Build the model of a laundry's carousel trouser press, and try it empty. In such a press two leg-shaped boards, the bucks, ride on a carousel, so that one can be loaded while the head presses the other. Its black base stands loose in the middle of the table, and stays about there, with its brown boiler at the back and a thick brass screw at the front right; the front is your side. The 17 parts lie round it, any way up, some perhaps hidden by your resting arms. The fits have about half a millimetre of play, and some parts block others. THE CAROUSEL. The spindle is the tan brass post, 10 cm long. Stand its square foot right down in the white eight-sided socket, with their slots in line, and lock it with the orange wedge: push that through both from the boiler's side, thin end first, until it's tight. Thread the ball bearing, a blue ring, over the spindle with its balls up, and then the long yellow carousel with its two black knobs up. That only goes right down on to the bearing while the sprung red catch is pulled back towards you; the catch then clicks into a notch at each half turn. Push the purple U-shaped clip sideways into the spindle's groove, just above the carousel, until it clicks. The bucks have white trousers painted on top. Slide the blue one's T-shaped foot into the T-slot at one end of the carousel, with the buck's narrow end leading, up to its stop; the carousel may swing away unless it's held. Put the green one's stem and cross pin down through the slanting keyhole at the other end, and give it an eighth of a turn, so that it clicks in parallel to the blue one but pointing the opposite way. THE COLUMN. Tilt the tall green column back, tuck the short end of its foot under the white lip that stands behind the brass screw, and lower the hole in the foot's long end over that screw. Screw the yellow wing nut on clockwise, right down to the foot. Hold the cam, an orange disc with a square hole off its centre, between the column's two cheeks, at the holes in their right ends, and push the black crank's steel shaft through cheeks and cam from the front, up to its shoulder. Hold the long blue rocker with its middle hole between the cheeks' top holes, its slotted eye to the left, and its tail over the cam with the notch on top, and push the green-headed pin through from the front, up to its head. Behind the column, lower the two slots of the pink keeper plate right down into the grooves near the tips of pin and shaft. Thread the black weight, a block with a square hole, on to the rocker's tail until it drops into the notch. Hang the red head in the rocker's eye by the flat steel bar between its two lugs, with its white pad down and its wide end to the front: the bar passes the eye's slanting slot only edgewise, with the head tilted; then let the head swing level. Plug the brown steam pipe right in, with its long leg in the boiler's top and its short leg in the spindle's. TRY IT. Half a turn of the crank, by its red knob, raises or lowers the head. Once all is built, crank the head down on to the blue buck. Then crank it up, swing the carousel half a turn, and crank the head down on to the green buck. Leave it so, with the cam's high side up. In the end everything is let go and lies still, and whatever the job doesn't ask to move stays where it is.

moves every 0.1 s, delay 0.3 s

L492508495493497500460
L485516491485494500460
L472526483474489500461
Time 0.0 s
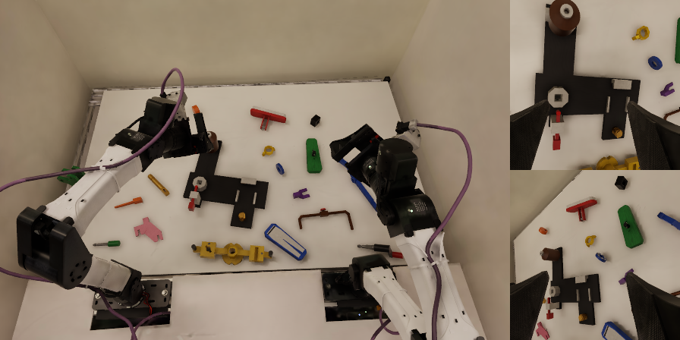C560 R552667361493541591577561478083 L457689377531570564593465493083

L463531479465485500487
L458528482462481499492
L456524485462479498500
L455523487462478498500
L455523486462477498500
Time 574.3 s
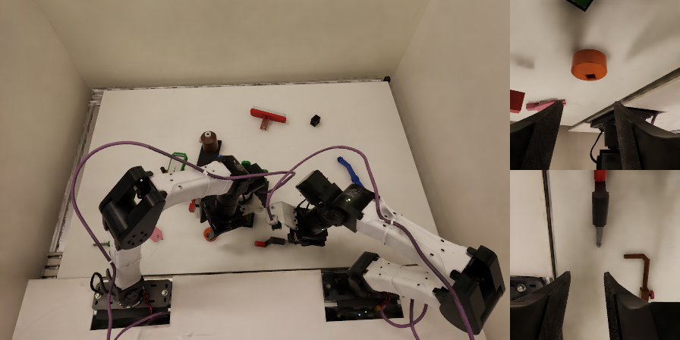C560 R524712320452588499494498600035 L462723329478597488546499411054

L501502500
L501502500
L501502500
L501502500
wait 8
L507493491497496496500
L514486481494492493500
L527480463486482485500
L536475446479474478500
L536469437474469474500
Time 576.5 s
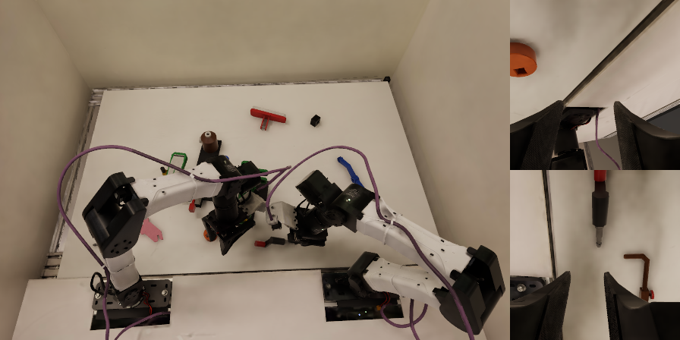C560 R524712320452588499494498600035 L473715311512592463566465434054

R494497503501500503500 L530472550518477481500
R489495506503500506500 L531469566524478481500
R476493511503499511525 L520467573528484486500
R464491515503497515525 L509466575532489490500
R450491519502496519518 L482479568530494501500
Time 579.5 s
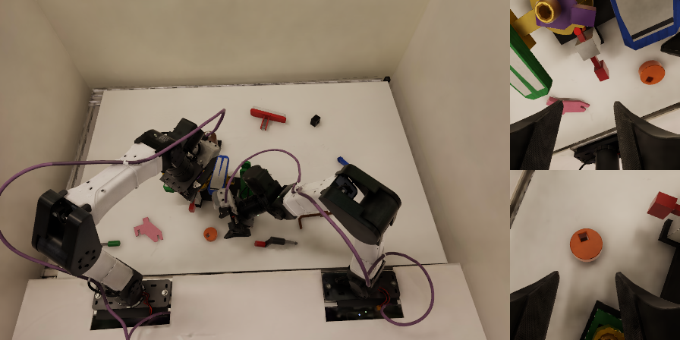C560 R469726333414545477473497596060 L447707350509598518581503442054

hold
hold
hold
R496502499
R492504497500501500500
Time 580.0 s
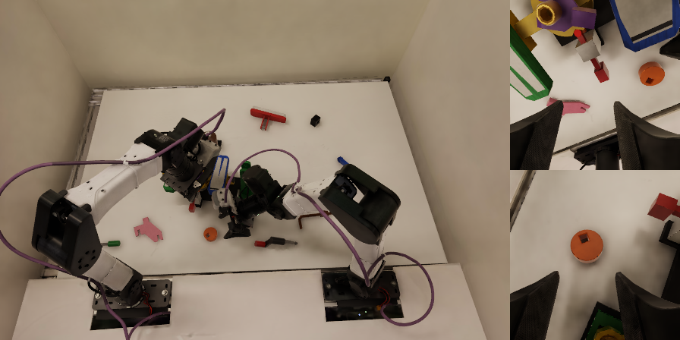C560 R469726333414545477473497596060 L447707350509598518581503442054

R486507495500502500500
R484509496501504500500
R484508500502505500500
R487505504503506501500
R488503507503505501500
R490502507503505501500
R490503506502504500500
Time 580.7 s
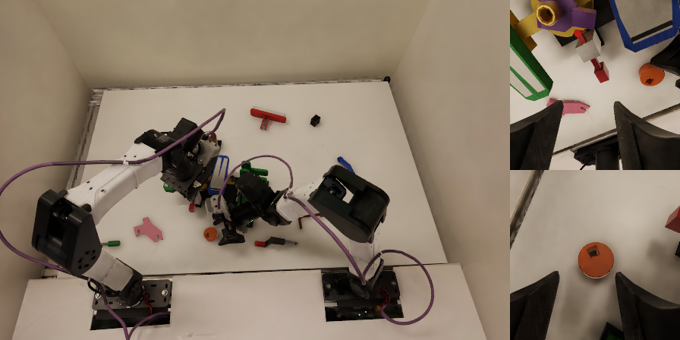C560 R464729328414544475472499596060 L447707350509598518581503442054

R491504505502504500500
R491504505502503500500
R492504505502503500500
R494503505502503500500
R497501505502504500500
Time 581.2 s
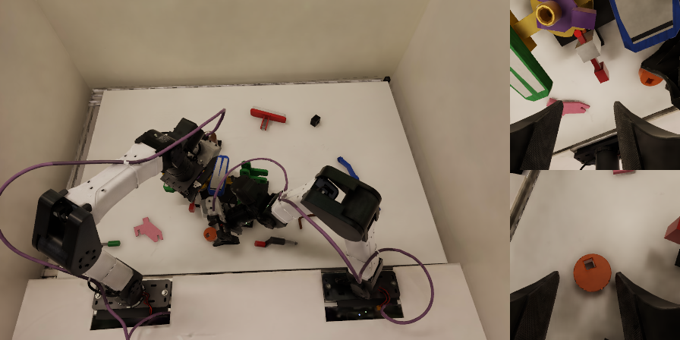C560 R460730328413544476473498596060 L447708350509598518581503442054

R498500506502504500500
R499501506502503499500
R500501505502503499500
R500501505502503499500
R501502504502502499500
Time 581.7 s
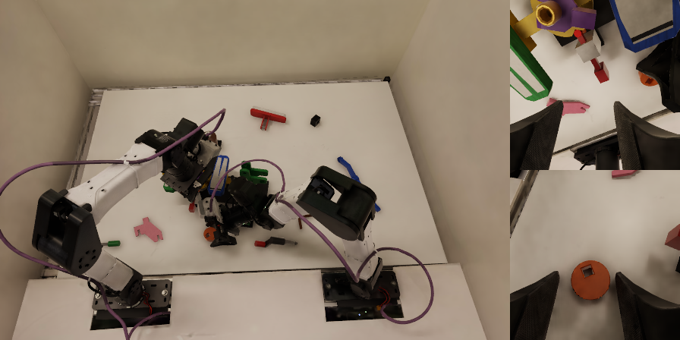C560 R459731328413543477473498596060 L447708350509598518581503442054

R501501503
hold
hold
hold
hold
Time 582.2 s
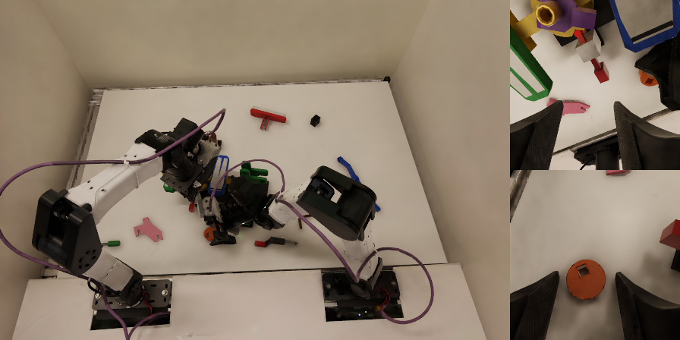C560 R459731330413544480476497597060 L447708350509598518581503442054

R500500499500500500469
R500500499500500500469
R501500499500500500477
R501500499500500500489
R500500499500500500489
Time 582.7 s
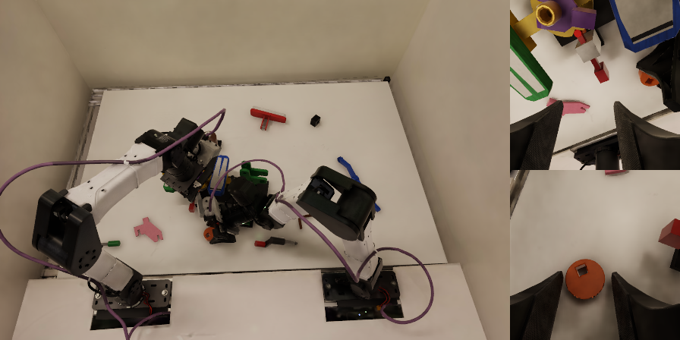C560 R459731330413544480476496597040 L447708350509598518581503442054

R501500499500500500489
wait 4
R505494494497499497490
R509489488494497495490
R522474474485491492490
R533459462476486492490
R546443464469486496490
R554436470465488499490
R553436488473493505490
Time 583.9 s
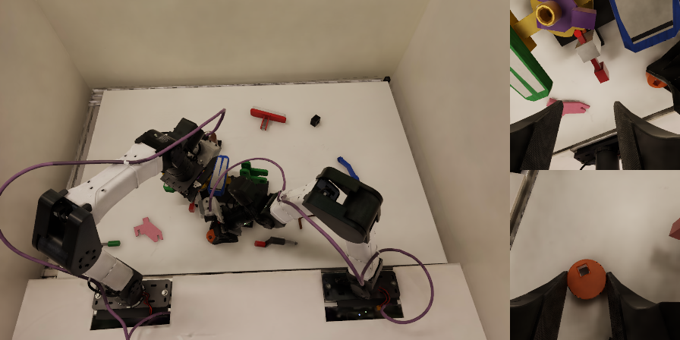C560 R463728324417548472471506596040 L447708350509598518581503442054

R546437497481495510490
R524435510494494516490
R506433522503494520490
R494430532510493523490
R492428536514494524490
